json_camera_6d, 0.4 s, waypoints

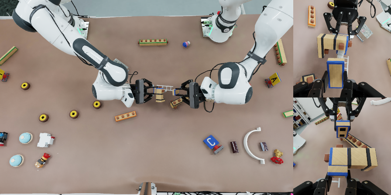R 51 -41 1008, 85 -5 52, 0 100 9, 31. L 174 -31 962, -68 -7 73, -7 -99 -15, 31. Camera 1038, -2 -35 -94
{"right": {"position": [0.051, -0.041, 1.008], "rotation": [0.524, 0.075, -0.848, 0.001, 0.996, 0.088], "gripper": 0.031}, "left": {"position": [0.174, -0.031, 0.962], "rotation": [-0.728, 0.152, -0.668, -0.066, -0.986, -0.153], "gripper": 0.031}}

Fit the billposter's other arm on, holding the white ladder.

{"right": {"position": [0.048, -0.042, 1.006], "rotation": [0.528, 0.072, -0.846, 0.003, 0.996, 0.086], "gripper": 0.000}, "left": {"position": [0.141, -0.037, 0.962], "rotation": [-0.666, 0.072, -0.743, 0.013, -0.994, -0.108], "gripper": 0.000}}
